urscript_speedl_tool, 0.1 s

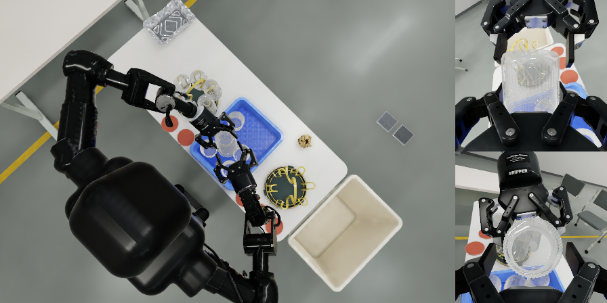R 2 1015 148, -39 24 89, 85 -28 45, 86. L 4 1047 170, 66 53 -54, -75 38 -54, 74. Camera 1388, 0 99 13, 100 0 0

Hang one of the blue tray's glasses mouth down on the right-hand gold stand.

speedl(in_tool([-0.005, 0.002, 0.010, 0.00, 0.00, 0.00]), a=5) # right
rq_move(0) # right
speedl(in_tool([0.000, 0.000, 0.000, 0.00, 0.00, 0.00]), a=5) # left
rq_move(96) # left
